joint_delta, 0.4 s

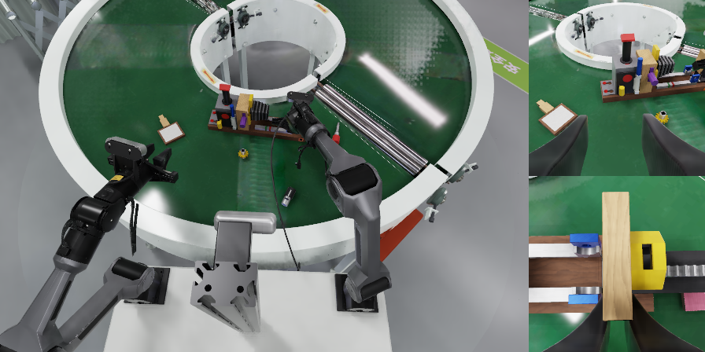R joints 26 122 -97 -19 46 42, 494 -128 76, 50 -6 -87, -11 -99 0, 12. L joints -16 41 -42 1 28 -1, 254 224 281, 89 -25 -38, -27 -96 1, 40. Camera -145 -39 921, 47 1 -88, 4 -100 1

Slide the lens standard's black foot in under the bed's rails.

R505509482499512503488 L500500500500500500501
